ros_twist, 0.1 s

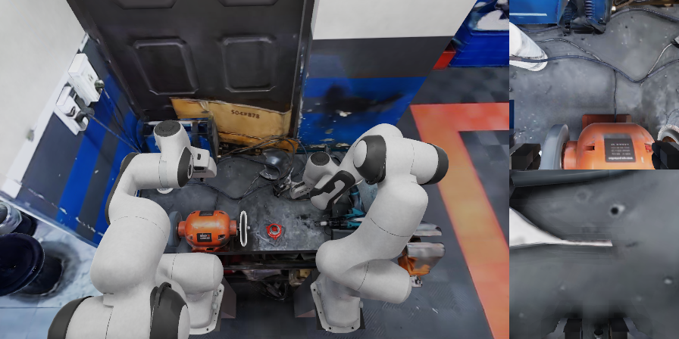R 409 -206 14, 0 0 -100, 41 -91 0, 18. L 322 267 319, -1 2 -100, 0 -100 -2, 78. Camera -143 24 1181, 50 1 -87, -1 -100 -2

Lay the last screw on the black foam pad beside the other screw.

right_twist: {linear: {x: 0.000, y: 0.000, z: 0.000}, angular: {x: 0.00, y: 0.00, z: 0.00}}
right_gripper: {position: 0.017}
left_twist: {linear: {x: 0.000, y: 0.000, z: 0.000}, angular: {x: 0.00, y: 0.00, z: 0.00}}
left_gripper: {position: 0.078}
